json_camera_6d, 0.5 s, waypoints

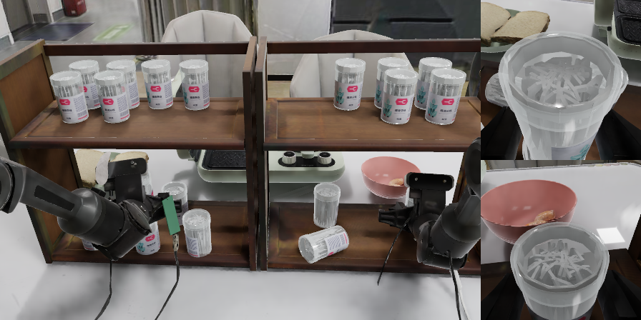R 351 97 889, 21 -17 96, 98 8 -20, 49. L -183 79 827, -9 -8 99, 99 -9 8, 48. Camera 604, -3 -86 -50
{"right": {"position": [0.351, 0.097, 0.889], "rotation": [0.042, -0.982, -0.183, 0.977, 0.079, -0.200], "gripper": 0.049}, "left": {"position": [-0.183, 0.079, 0.827], "rotation": [-0.085, -0.992, -0.090, 0.992, -0.093, 0.081], "gripper": 0.048}}

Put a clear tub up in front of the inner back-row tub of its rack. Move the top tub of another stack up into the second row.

{"right": {"position": [0.327, 0.091, 0.847], "rotation": [0.046, -0.982, -0.182, 0.975, 0.084, -0.208], "gripper": 0.039}, "left": {"position": [-0.151, 0.077, 0.789], "rotation": [0.078, -0.983, -0.168, 0.986, 0.101, -0.130], "gripper": 0.041}}
